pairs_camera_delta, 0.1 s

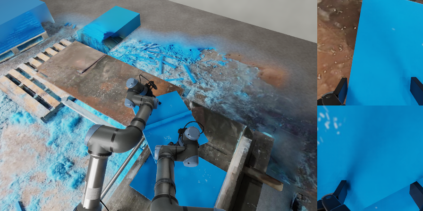R 117 306 1178, -20 53 83, 96 27 5, 87. L -7 -39 1420, 58 37 73, 48 57 -67, 86. Camera 1216, 0 -57 -82

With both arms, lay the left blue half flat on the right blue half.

R: position x=-6 y=+6 z=-9 rotation rx=+1.0 ry=+0.6 rz=+2.0 grip=-1 | L: position x=+20 y=+8 z=-11 rotation rx=-0.2 ry=+1.9 rz=+1.7 grip=-1
